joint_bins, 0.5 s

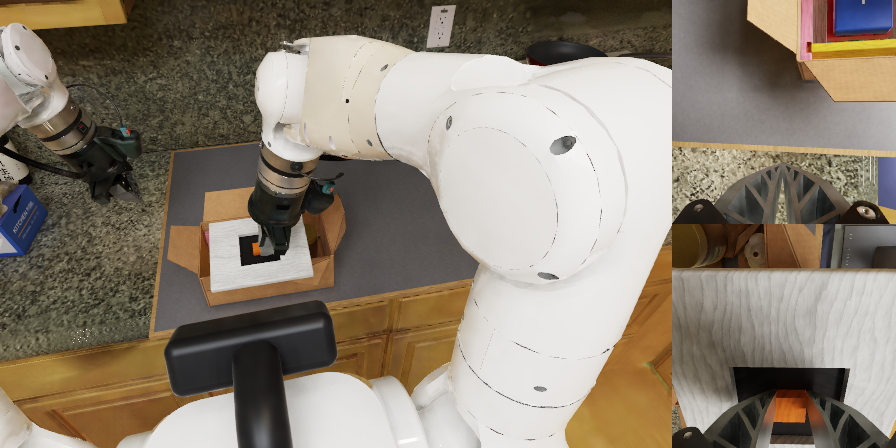R joints 84 -89 -70 -104 -73 -10 -59, 367 -4 236, 14 26 -96, -99 -1 -14, 20. L joints -51 -66 66 -62 -72 5 -76, 531 208 230, 15 -25 -96, -99 -2 -15, 0. Camera -118 -31 735, 71 -14 -69, -19 -98 0

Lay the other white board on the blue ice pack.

79 113 125 183 125 129 122 0 128 128 128 128 128 128 128 0
